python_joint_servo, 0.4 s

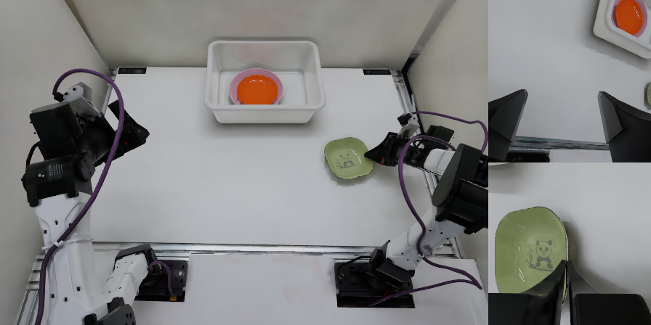R joints -27 107 51 -1 -48 -12, 377 -358 37, 66 50 -56, 22 -85 -48, 3. L joints 16 55 69 -52 16 -18, 262 320 296, 81 -6 -59, 23 -88 41, 87. Camera -98 45 877, 46 1 -89, 1 -100 0
right.servo_j([-0.467, 1.859, 0.882, -0.013, -0.835, -0.218])
right.gripper.move(0.003)
left.servo_j([0.280, 0.966, 1.210, -0.910, 0.283, -0.311])
left.gripper.move(0.087)

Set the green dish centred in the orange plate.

right.servo_j([-0.433, 1.720, 1.097, -0.399, -0.819, -0.172])
right.gripper.move(0.000)
